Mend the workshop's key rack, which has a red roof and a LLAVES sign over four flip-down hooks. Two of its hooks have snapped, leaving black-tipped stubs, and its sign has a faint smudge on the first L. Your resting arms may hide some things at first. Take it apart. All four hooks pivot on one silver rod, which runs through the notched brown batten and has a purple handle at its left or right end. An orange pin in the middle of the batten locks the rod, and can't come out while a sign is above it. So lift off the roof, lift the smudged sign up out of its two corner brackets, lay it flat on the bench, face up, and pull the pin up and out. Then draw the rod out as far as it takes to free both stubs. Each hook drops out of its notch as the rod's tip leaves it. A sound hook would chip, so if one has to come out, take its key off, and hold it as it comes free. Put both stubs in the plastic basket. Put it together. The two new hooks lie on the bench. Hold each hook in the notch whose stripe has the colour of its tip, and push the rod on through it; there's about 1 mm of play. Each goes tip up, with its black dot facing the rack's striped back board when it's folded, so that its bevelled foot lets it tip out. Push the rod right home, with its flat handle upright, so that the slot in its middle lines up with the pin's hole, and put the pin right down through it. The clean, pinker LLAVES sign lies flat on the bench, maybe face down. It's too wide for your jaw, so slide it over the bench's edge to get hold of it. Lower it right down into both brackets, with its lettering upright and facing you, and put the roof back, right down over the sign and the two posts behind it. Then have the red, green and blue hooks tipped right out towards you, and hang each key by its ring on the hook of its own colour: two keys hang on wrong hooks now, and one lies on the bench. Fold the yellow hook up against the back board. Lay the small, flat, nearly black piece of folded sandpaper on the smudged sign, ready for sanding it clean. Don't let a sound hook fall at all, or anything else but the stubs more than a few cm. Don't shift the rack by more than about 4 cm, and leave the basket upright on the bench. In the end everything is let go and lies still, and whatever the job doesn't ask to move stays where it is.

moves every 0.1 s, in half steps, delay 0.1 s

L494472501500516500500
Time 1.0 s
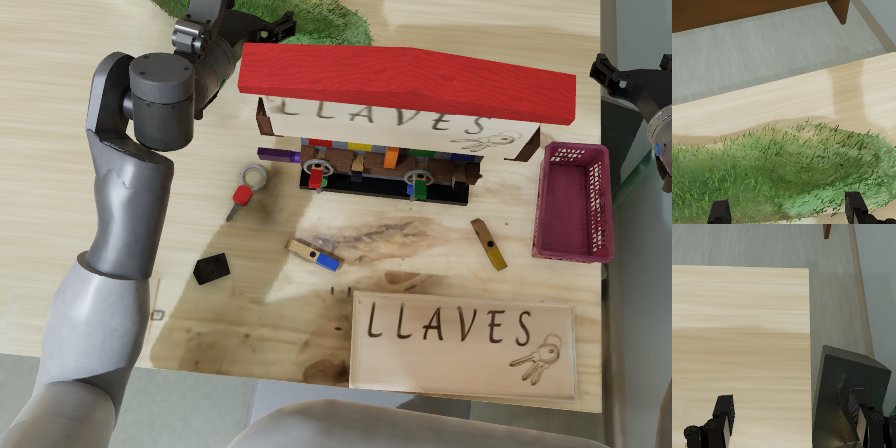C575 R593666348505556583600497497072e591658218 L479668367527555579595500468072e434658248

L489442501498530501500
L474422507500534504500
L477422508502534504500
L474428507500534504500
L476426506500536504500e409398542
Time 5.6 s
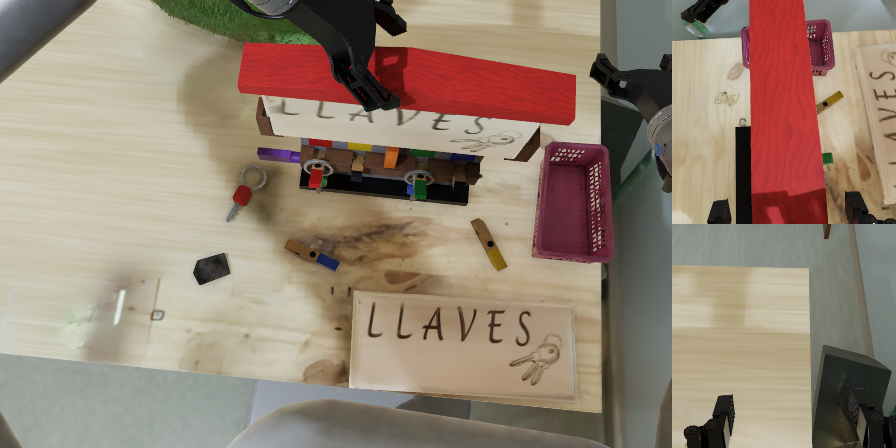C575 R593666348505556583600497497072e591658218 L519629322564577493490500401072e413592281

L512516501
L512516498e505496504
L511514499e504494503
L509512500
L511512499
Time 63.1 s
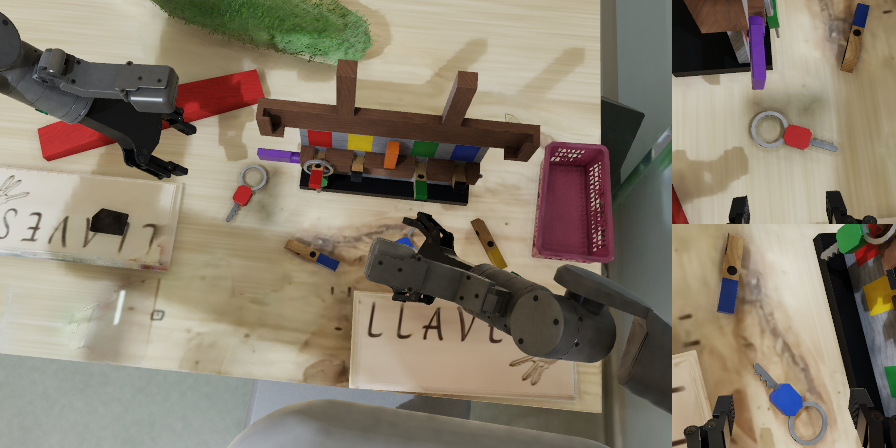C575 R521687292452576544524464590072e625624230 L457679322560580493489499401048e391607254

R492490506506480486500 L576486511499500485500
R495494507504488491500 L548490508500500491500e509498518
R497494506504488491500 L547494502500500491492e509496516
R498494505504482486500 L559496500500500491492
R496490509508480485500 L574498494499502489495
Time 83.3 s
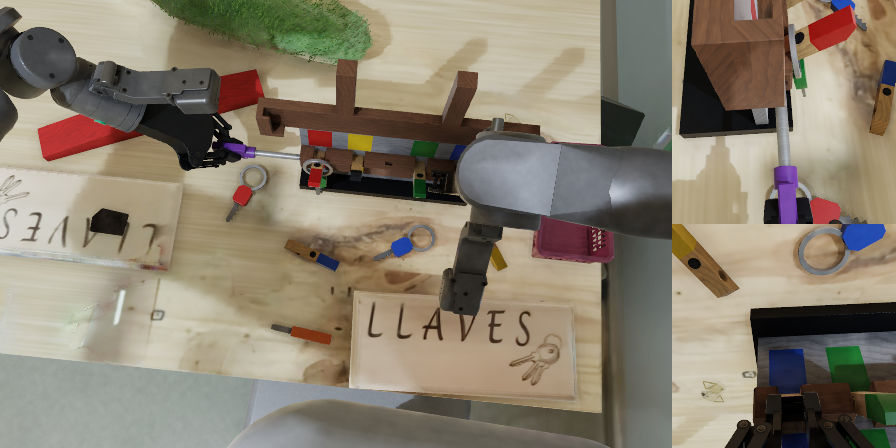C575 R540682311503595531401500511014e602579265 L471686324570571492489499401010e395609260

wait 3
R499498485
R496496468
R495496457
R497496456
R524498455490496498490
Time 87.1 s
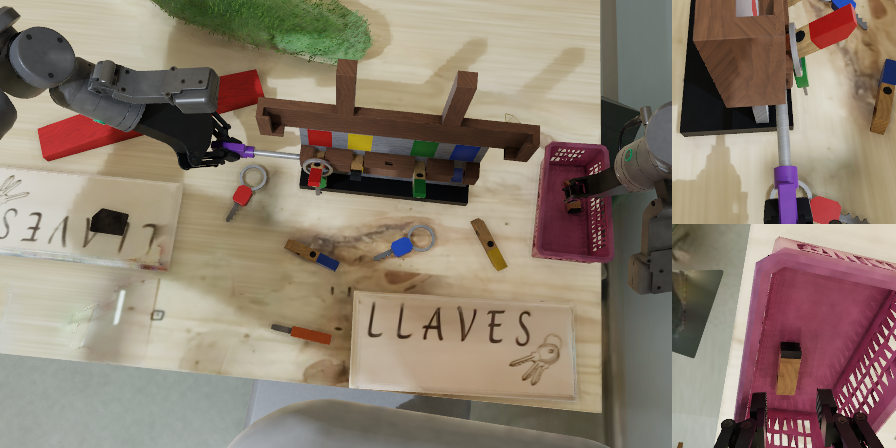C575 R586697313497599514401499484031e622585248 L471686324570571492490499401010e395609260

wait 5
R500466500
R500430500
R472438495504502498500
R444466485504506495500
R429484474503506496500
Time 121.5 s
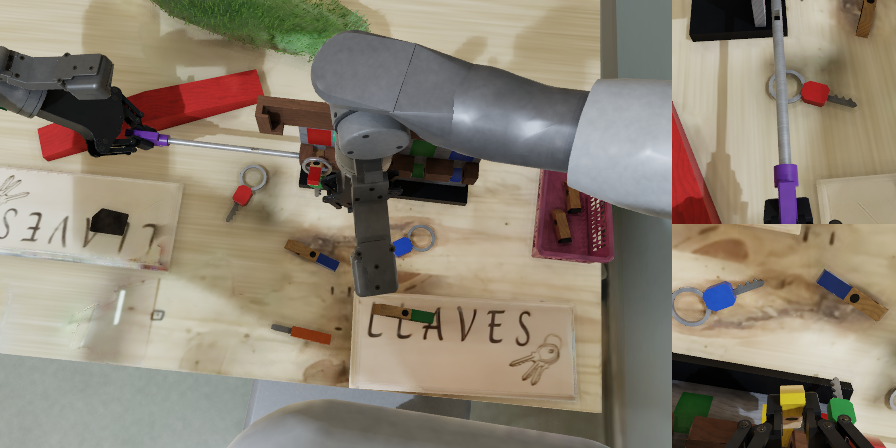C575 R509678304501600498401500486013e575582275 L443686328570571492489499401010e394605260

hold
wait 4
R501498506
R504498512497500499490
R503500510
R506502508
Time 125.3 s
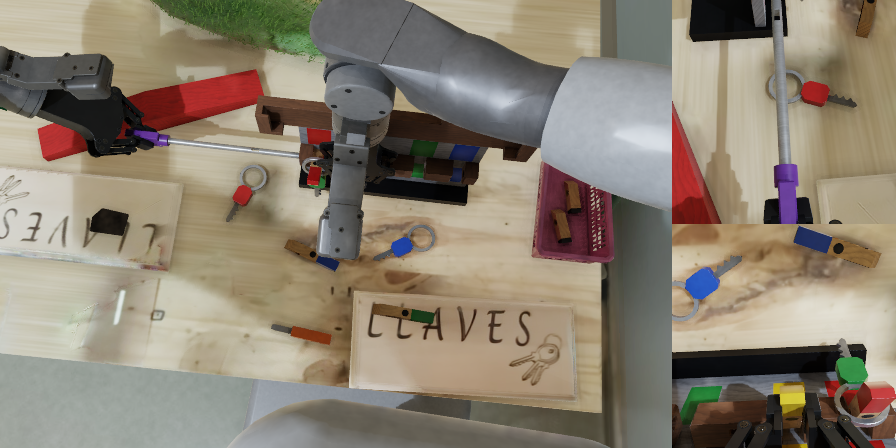C575 R507678311500600496401501512013e570581275 L443686328570571492489499401010e394605260

R498496501501500502506 L504498498500502500506
R499494503 L510496497
L514496497
L519498497
L514500497
L514500497
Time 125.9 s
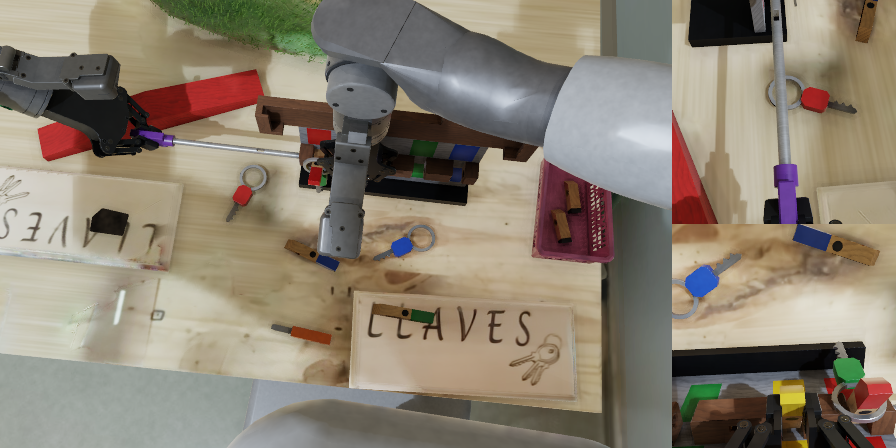C575 R508678312500600496401500512013e570581275 L445686328570571492489500401010e394605260

L517500498
L517498498
L514498497e501488506
L512498496e501490506
L512496498
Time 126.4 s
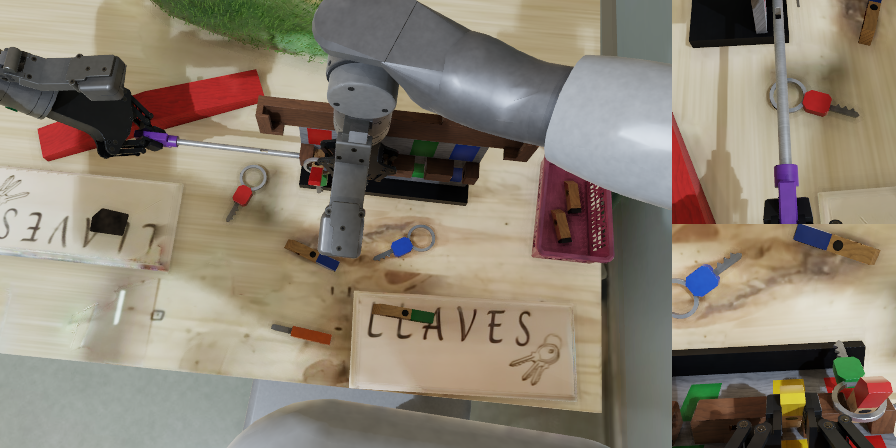C575 R508678312500600496401500512014e570581275 L446686328569572492490499401010e394604260

L512496498
L512498496
L512498496
L512498496
L508498498
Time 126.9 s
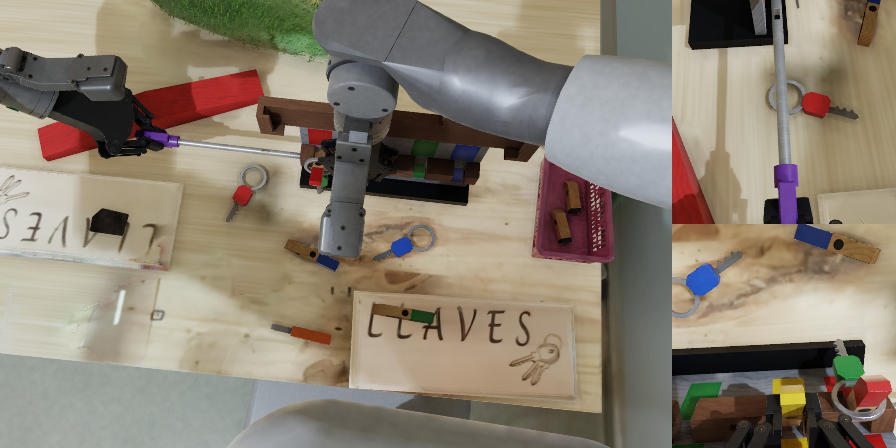C575 R508677312500600497401500512013e570581275 L446686328570571492489499401010e394604261

L508498498
L508498498
L508498498
L504500500
hold
hold
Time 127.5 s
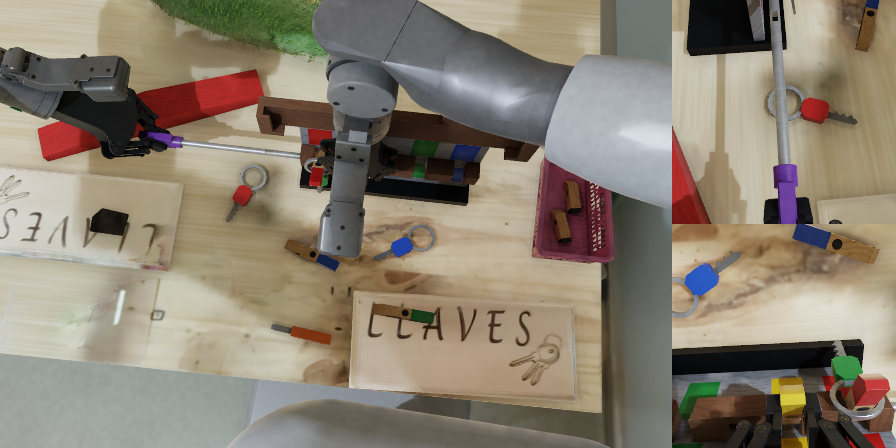C575 R508677312499600497401500512014e570581275 L447686328570571491488500401010e394604261

hold
hold
R499502498500500500519 L500500500500500500490
R499502498500500500519
R504488473504494503515 L508500498
R508474448506488506500 L514500497
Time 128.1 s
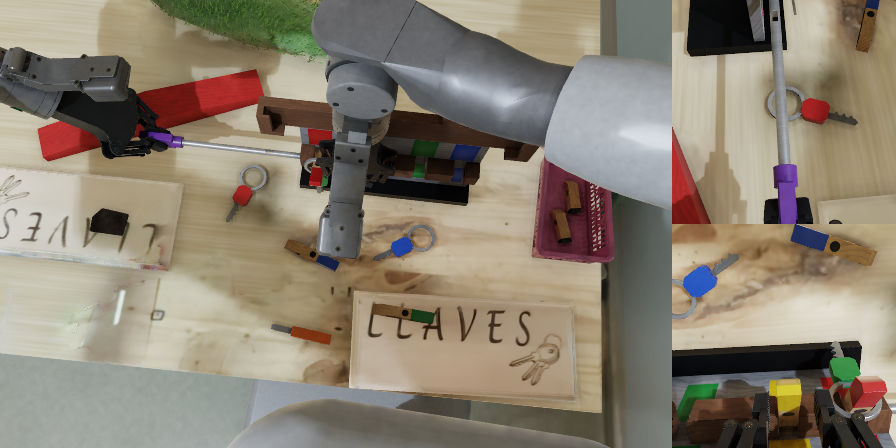C575 R507677310498600497401499510031e573580275 L448686328570571491488499401010e394604261

R510472456504488507500 L513500495
R517490468508482511500 L514500497
R526508472512474518500 L518502495
R533514464511470521500 L522502495
R536516465510472519500 L525502496
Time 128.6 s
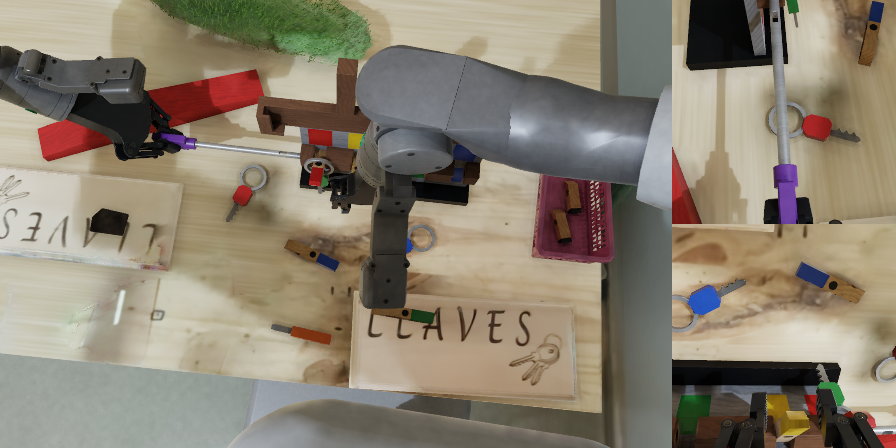C575 R511675300484599504402485490032e587576270 L453686327570570491488500401010e394603261

R533516464512470518500 L514502497
R532518462512470518500 L504500498e500488504
R531518461511470517500 Le500486504
R530520463511470517500
R527520465512468514500
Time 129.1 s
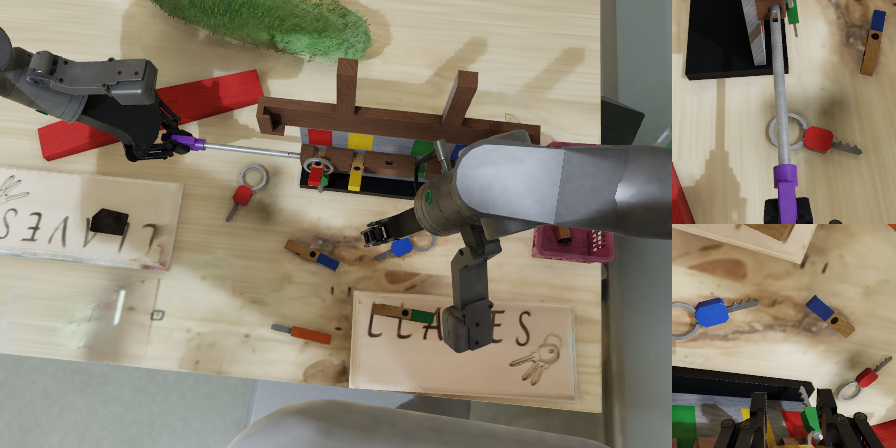C575 R517678293466593510413472460032e605578263 L455686327570571491488500401010e394602262

R528522463513468511500
R524520464515468510500
R524520464515468508500
R523520467514468506500
R521520468514468506500
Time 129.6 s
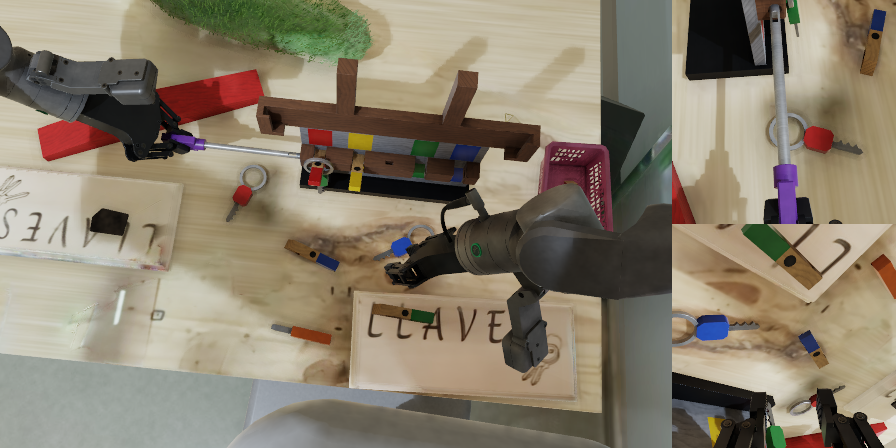C575 R522682285454588511433473431032e616582255 L455686327570571491488500401010e394602262

R521522471515468503505
R518522470517468502505
R518520470519468501505e526518472
R518520470519468501500e527522470
R514518472515470503500 Le502488504
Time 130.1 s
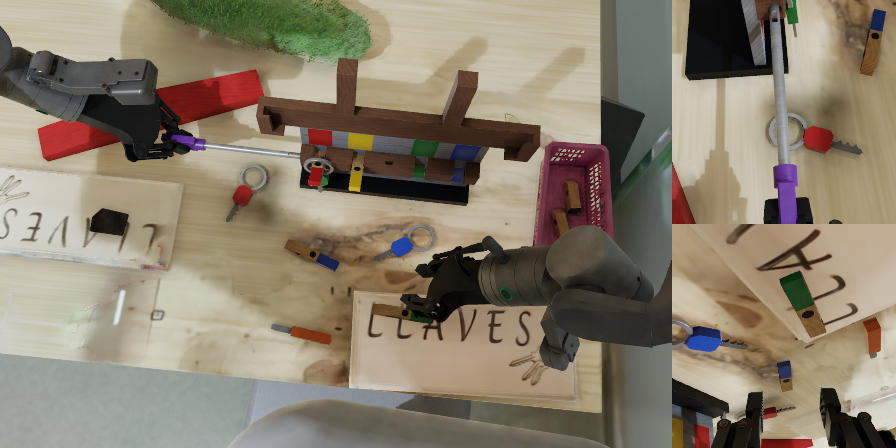C575 R526686279449585511458487410037e622584249 L455686327570571491488500401010e394602262

R512516476513476502500 Le502488504
R513514482510480502500
R508508489505488502500e515518481
R508506494504492500500e516522480
R506506490507490501500
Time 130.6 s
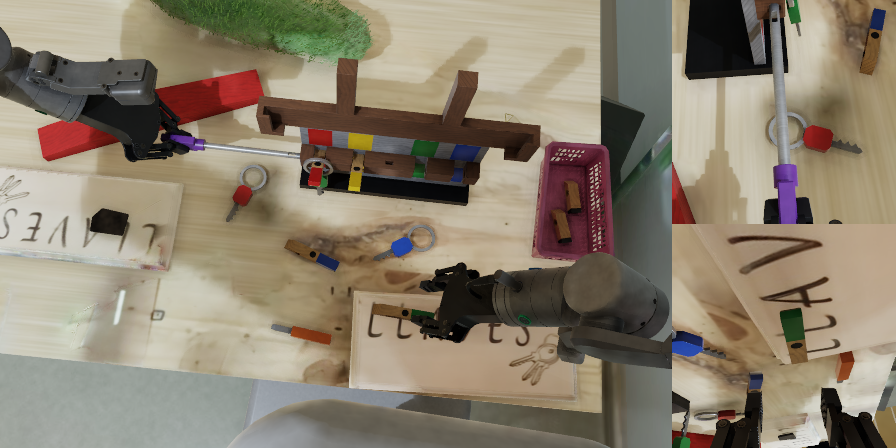C575 R528689275446584510473494404037e625587245 L455686327570571491488500401010e394601262

R507508487509486500500
R508510485507484501500
R508508489505488502500e513516482
R506506494e511518483
R502504499
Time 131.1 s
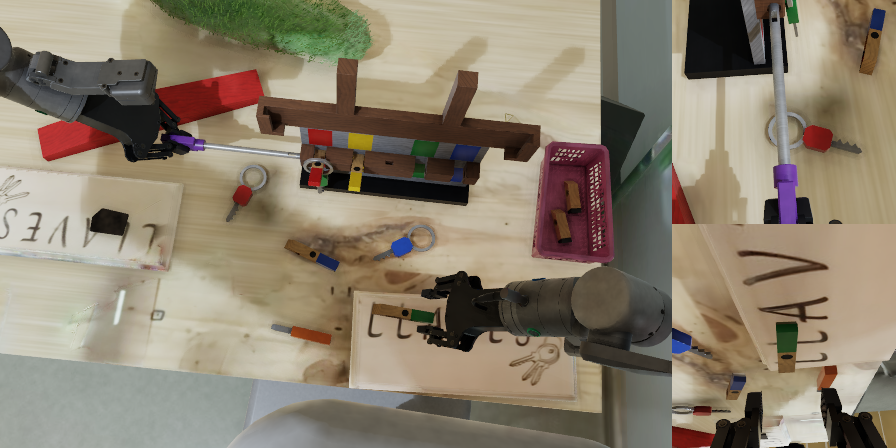C575 R529690272445583509483499401037e627589242 L455686327570571491488500401010e395601262

hold
hold
hold
R503518501502500499493
R501532502502500499493
R501538497500500500495
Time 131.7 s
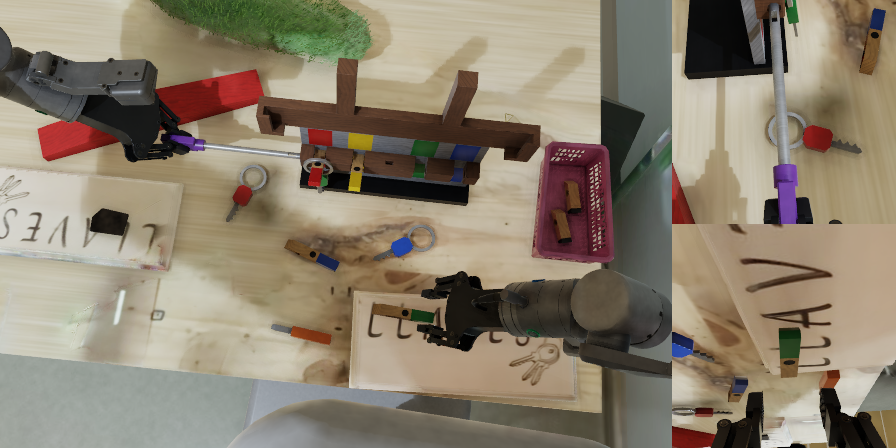C575 R529693273445583510483500401032e627591242 L455686327570571491488500401010e395601262

R501532497e500528500
R503526496e501528497
R502516499
R500514500
R498514501
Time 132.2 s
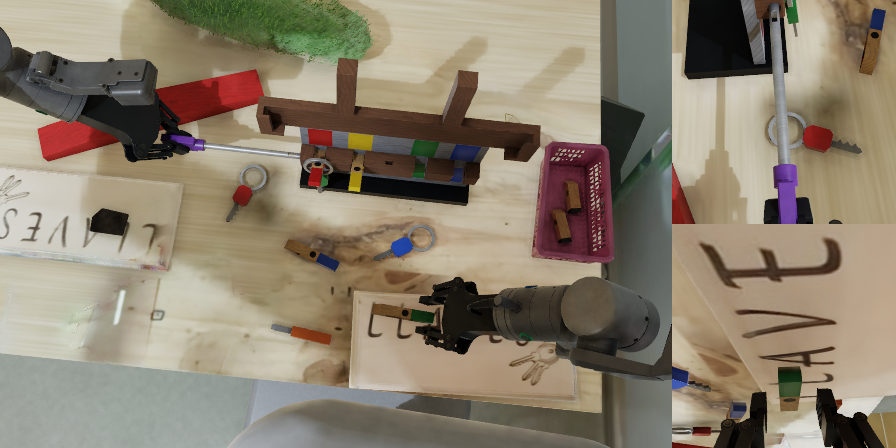C575 R530699272445583510483500401032e626596242 L455686327570571491488500401010e395601262

R500516500
R500516500
R501512497
R501506497499500498475e502512495
R502504499499500498476e502510495
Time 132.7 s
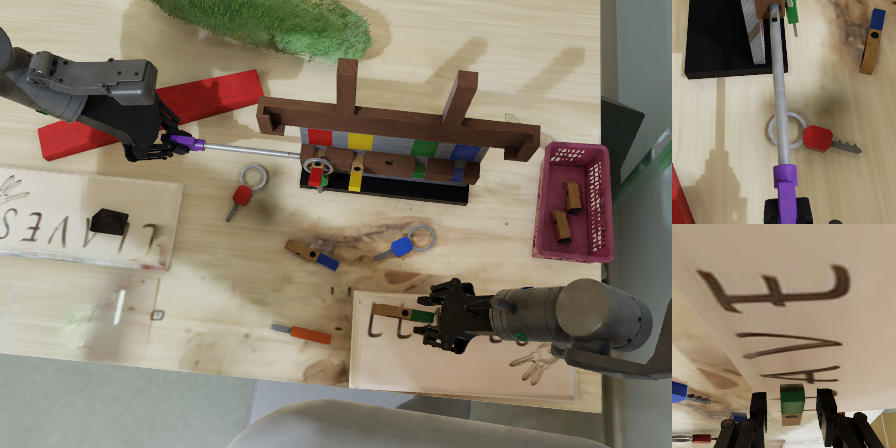C575 R529701272445583509483500401023e626597243 L455686327570571491488500401010e395601262

R500500500498502501485
R500502500500500500494
R500500500500500500494
R500502500500500500494
hold
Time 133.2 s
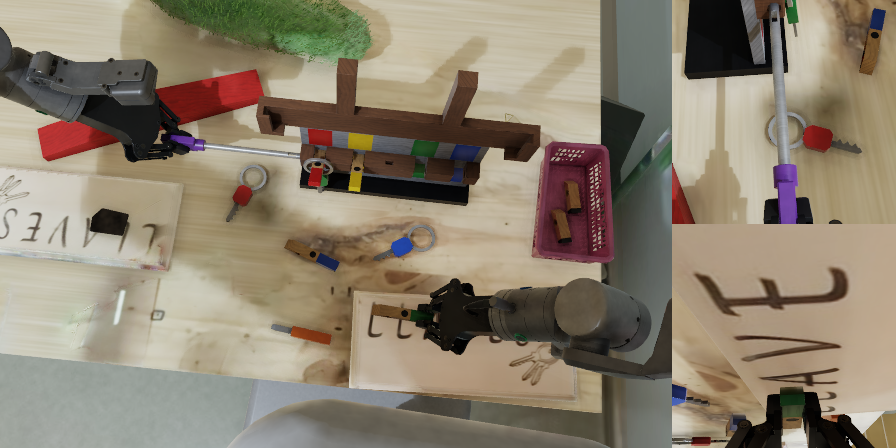C575 R529701273445583509483500401013e626598242 L455686327570571491488500401010e395601262

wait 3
R499470503496508497490 L511500499
R498440508493518495490 L519500497
R493444513496512497490 L517500498
R491464514495518496490 L517500498
R496476514489530492490 L521500498
R489472513488532490490 L526500497
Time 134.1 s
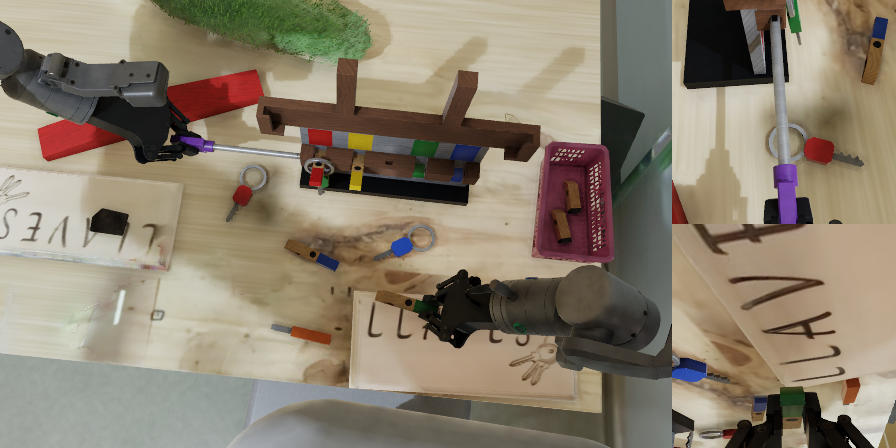C575 R529692275452587512464493407013e626596243 L459686326570571491488499401010e395601263

R488474516488532490490 L526500497
R486474517486532491490 L517500498
R488476516486532491490 L506498499
R491476521487532489490
R492478523487532489490
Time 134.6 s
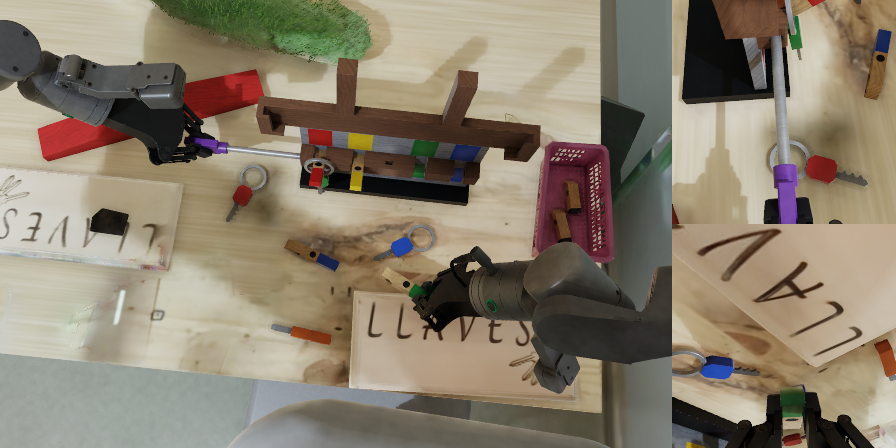C575 R528687278465593513436486424013e622597248 L462686326570571491488500401010e395601263

R494478531489532488490
R493478533489532488490
R496478539489532488490
R497478540490532485490
R500480547490532485490
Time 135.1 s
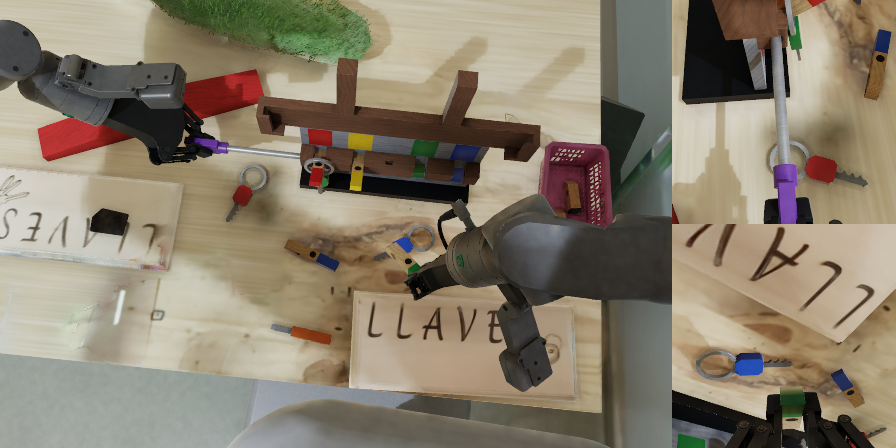C575 R527683285480598509415487449013e613595258 L462686326570571491488499401010e395600263

R500480550490532485490e454482536
R502482551490530485490
R499486544492524489490 Le502490504
R500488538494520489490 Le503488505
R501492522497512495490e472464515
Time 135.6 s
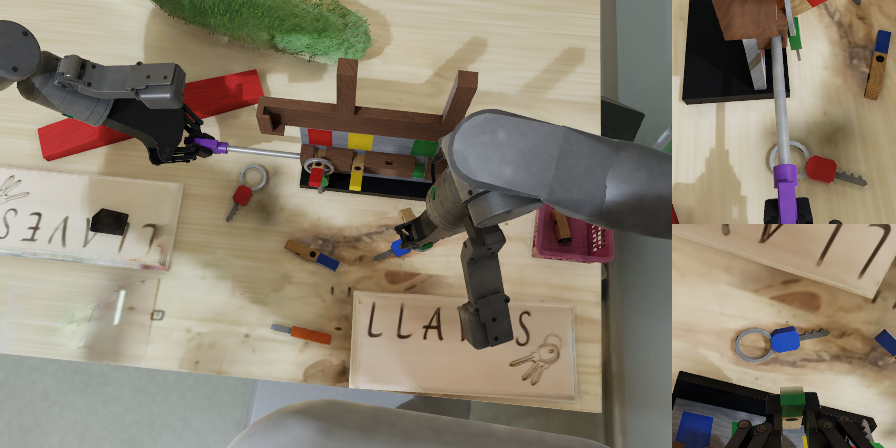C575 R528680295493600502404494472013e603590265 L462686326570571491488500401010e395600263

R501494518497510495490e473460512
R507494521496510493490
R502494521496510493490
R502496517497510495490
R501496515497508495490e472466508
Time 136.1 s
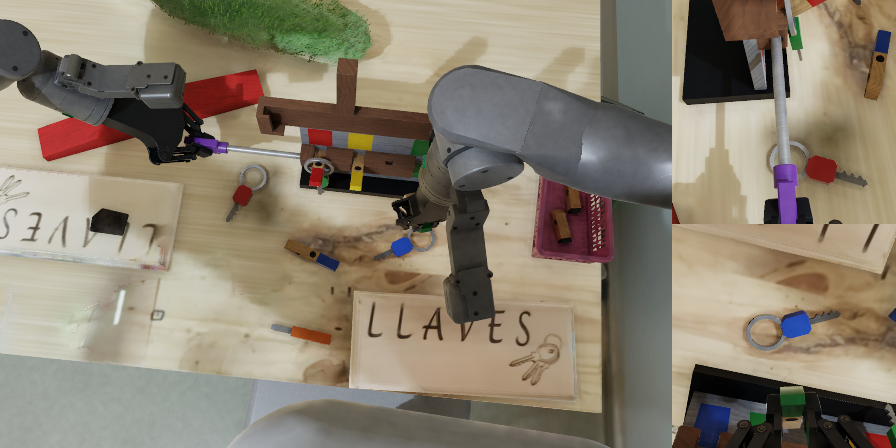C575 R528679299498600499402498481013e597585268 L462686326570571491488500401010e395599264

R504494516497508495490e469458510
R506492520499508494490
R504496512
hold
hold
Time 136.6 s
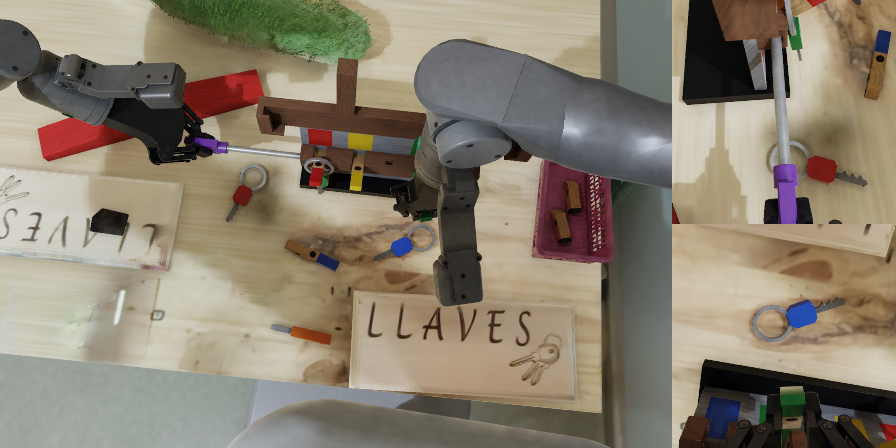C575 R528678301500600497401500486013e593580270 L462686326570571491488500401010e395599264

hold
R504500507
R505500513
R504500512
R506502508e493482499
R509502509e495478498
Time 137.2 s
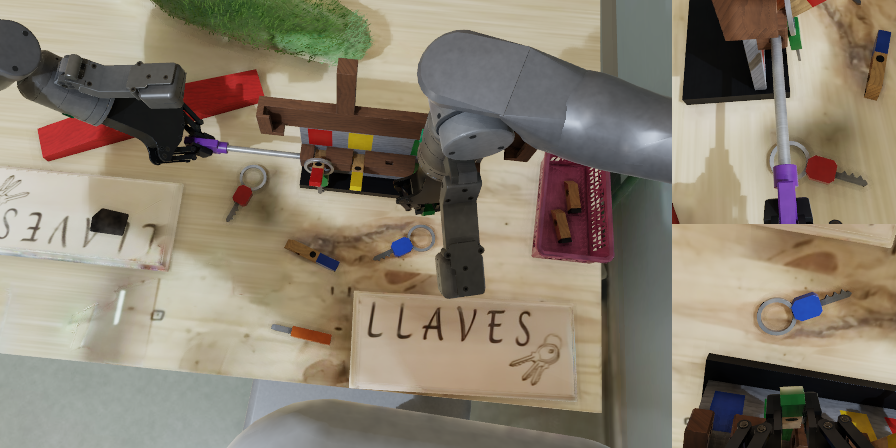C575 R529678303500600497401499486013e592580270 L462686326570571491488500401010e395599264

R512498510
R505498509
R503500510
R502500508
R503500505
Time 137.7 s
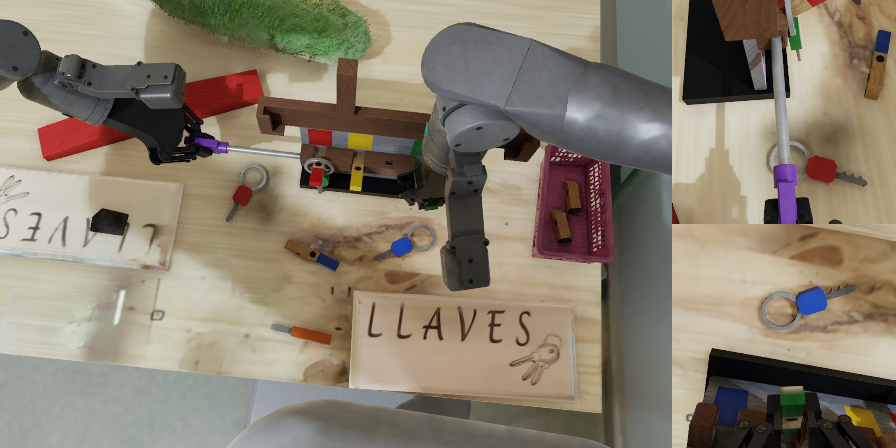C575 R530678305500600497401500486013e591578270 L462686326570571491488500401010e395599264

R504500503
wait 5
R497500506502514499490
R490500510502528499490
R490500512502528499490
R491500514500524500490
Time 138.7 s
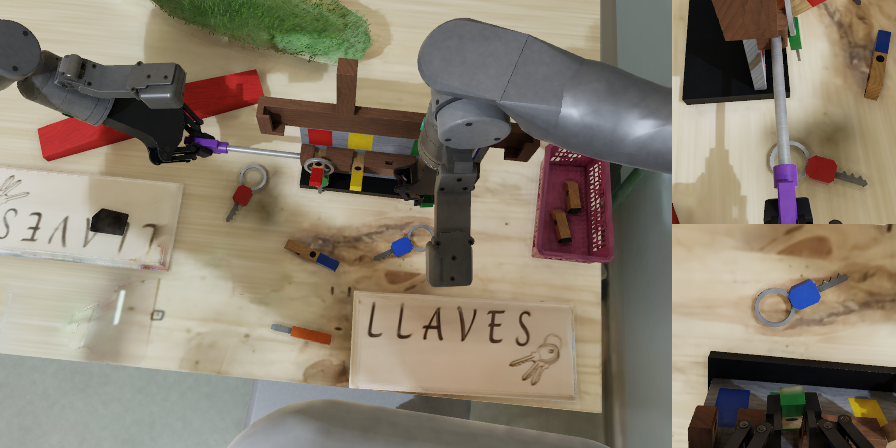C575 R529678306500600497400500500013e590578271 L462686326570571491488500401010e395599264

R491500514500522500490e480486504
R495500516500514500490e480482504
R500498516501506497490
R498498510
hold
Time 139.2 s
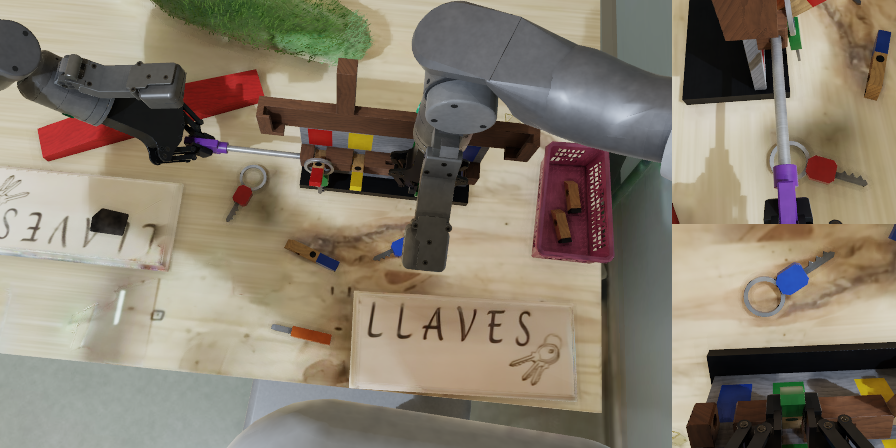C575 R528678309500600497401501511013e587576271 L462686326570571491488500401010e395599264

hold
hold
R499498503501502502506 L507500501500498500506
L512500501
L516500500
L516498500
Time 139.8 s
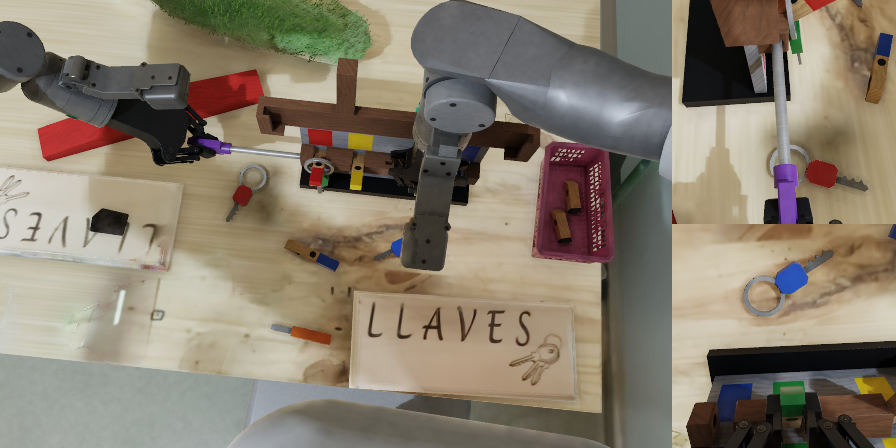C575 R528678309500600497401500511014e587576271 L464686325570571492489499401010e395599264

L513498500
Re491488500 L512498501
Re491486500 L514498501
L513498502
L510498502
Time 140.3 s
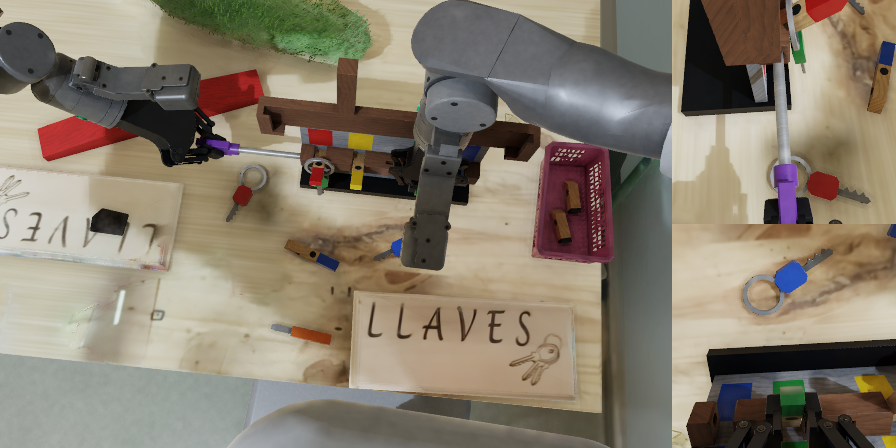C575 R528678309500600497401500512014e586575271 L466686325570571492489499401010e396599264

L509498500
L507498501
L507498501
L507498501
L504498500
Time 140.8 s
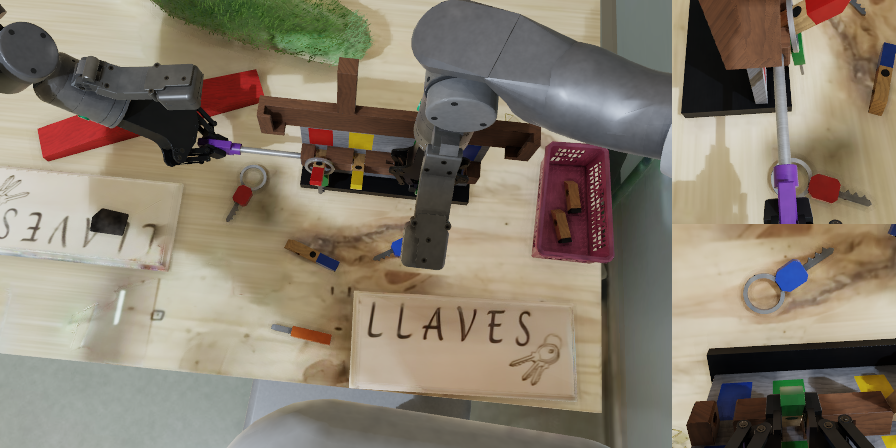C575 R528678309500600497401500512014e586575271 L467686325570571492489499401010e396599264

L504498500
hold
hold
hold
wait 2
R499500498500498500519 L500500500500500500490
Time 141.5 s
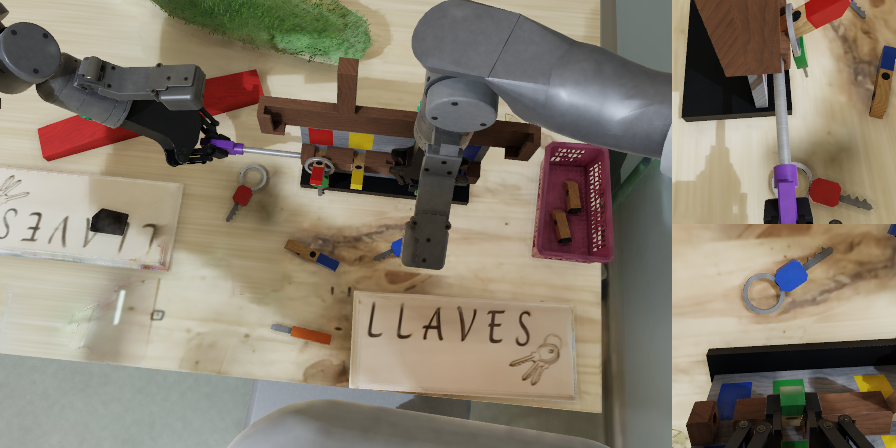C575 R528678309500600497401500512014e586574271 L467686325570571492489500401010e396599265

R499500498500498500519
R489486474502492499514 L507500501
R477472449504484498500 L516500500
R478472455504484498500 L515500499
R474490473508476498500 L515500499
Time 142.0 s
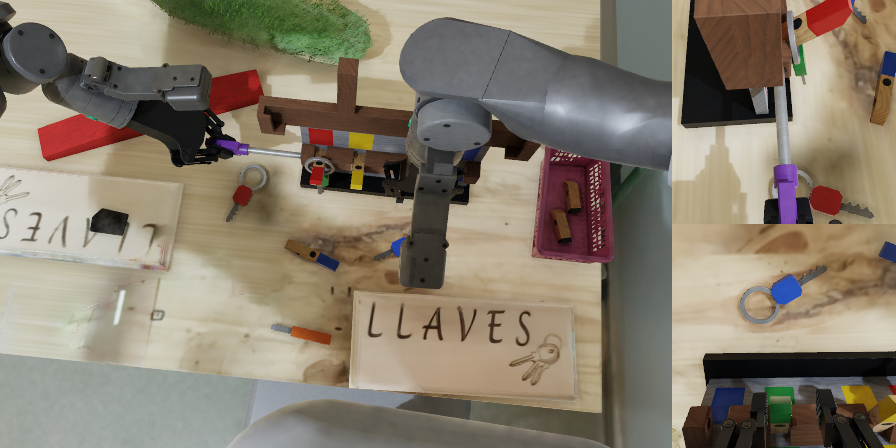C575 R525674303500600500400500504031e585571270 L470686325570571492489499401010e396599265

R465504482512466496500 L520502499
R455510474510460497500 L524500498
R454510477511460499500 L524500498
R457514480512462501500 L513500500
R461516478513462502500e497522506 L504500500
